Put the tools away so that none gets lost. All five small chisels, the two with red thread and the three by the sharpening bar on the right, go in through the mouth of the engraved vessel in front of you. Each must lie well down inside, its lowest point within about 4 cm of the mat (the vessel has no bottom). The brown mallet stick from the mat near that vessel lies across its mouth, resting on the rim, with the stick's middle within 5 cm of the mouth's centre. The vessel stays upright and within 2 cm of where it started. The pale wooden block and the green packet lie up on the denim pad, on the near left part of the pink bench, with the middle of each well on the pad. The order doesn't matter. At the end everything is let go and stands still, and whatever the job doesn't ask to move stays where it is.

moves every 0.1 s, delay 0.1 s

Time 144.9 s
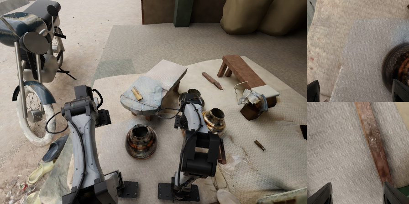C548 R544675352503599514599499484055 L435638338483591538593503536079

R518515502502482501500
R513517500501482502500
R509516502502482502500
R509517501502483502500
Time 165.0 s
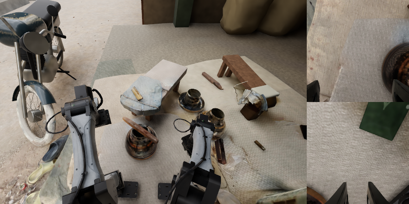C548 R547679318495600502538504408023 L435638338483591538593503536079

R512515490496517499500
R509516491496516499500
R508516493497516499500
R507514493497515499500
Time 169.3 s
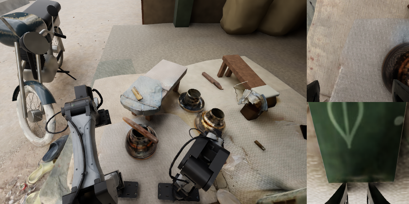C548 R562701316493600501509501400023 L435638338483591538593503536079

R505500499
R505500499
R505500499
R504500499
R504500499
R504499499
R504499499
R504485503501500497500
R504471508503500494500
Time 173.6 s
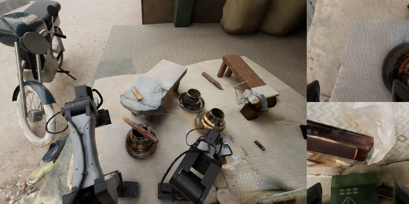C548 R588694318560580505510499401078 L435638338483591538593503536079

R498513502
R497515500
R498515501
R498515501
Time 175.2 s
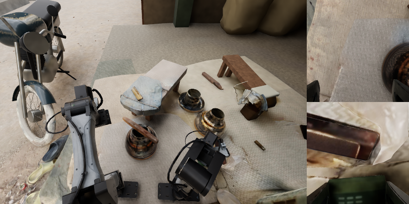C548 R588702318560580506511499401061 L435638338483591538593503536079

R499502501500500501493
hold
hold
hold
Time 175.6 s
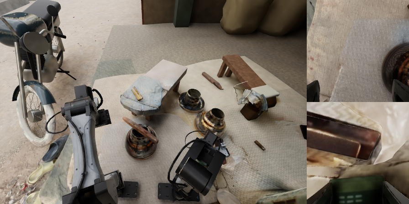C548 R588702318560580506512499401054 L435638338483591538593503536079

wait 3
R502493504501500499500
R504486506502500498500
R505478507503500498500
R508469508504500497500
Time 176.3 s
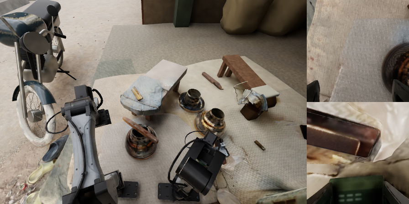C548 R587702318558581505512497401054 L435638338483591538593503536079

R509467509505500496500
R509469508505500496500
R507476505503501496500
R507481504503501497500
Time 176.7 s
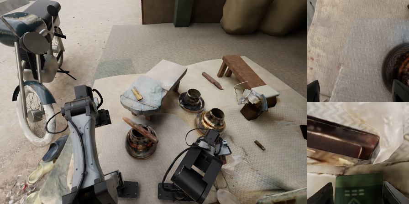C548 R588696319559581507513499401054 L435638338483591538593503536079

R506487503502501497500
R505491502
R504494501501501498500
R502497499
R502499498500501499500
R502499498
R501499498
R501499498
R501499498
R501499498
R502499498
R502499498
R501499498
R501500499500500500518
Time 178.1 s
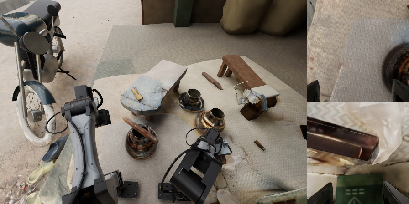C548 R588695319559581507513499401054 L435638338483591538593503536079

R500501499500500501518
R501503498499501502515
R501505497499501503507
R501509498
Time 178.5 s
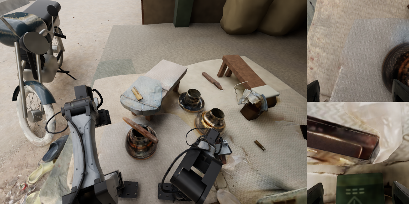C548 R587696319558581506513499401078 L435638338483591538593503536079

R502511499
R502513499
R500516496
R500517495
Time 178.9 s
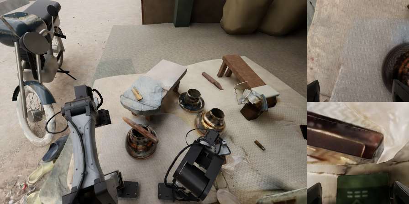C548 R587699320557582507513499401078 L435638338483591538593503536079

R500516496
R500512496
R500507496
R501503497
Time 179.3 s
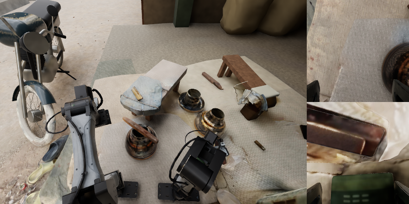C548 R587703319557582507513499401078 L435638338483591538593503536079

R499504496500501501500
R497505494499500502500
R496506493498500503500
R498504495499501502484
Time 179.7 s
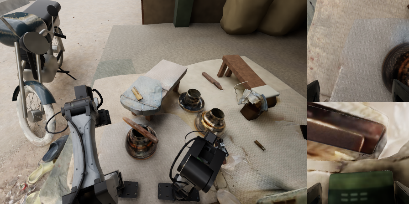C548 R586704319556583507514499401078 L435638338483591538593503536079

R499503496499501502484
R499503496499501502492
R500503496
R500503496
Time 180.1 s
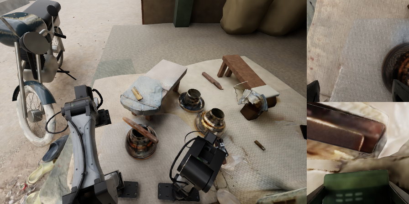C548 R586704319556583507514499401063 L435638338483591538593503536079

R500503496
R499503496499501502491
R499503496499501502491
R499503497499500502495
R499502497
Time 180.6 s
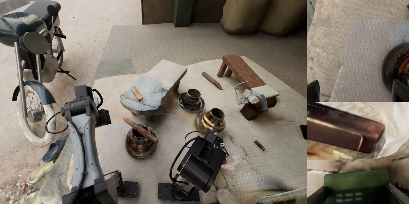C548 R587704319556583506513499401057 L435638338483591538593503536079

R499502497
R499502497
R499502497499500502506
R499502497
R502499500501501500500
R505496502502501498500
R504497501
R504497501
R504497501
R504497501
R504497501
R504497501
R503497501
R503498501
R502498501
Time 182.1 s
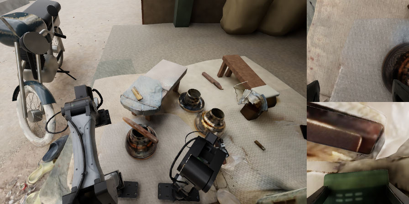C548 R587704318556583506513499401057 L435638338483591538593503536079

R502498501
R502498501
R502498501
R506490504501500498500
R509482506502500496500
R509473507502500496500
R508465507503500496500
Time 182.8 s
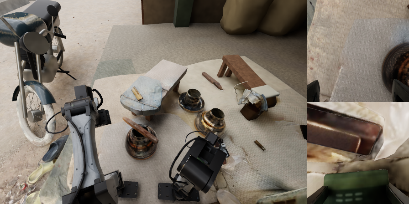C548 R587703318556583506512499401057 L435638338483591538593503536079

R508463506503500495500
R507464506503500496500
R506472505502500496500
R506477505502500496500
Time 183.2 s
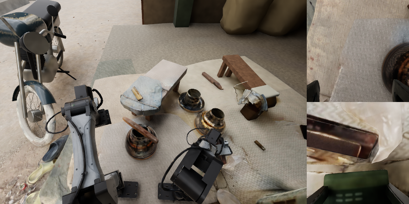C548 R588694319557582507512500401057 L435638338483591538593503536079

R504487503501500497500
R503492502500500498500
R502496501
R500498501500500499500
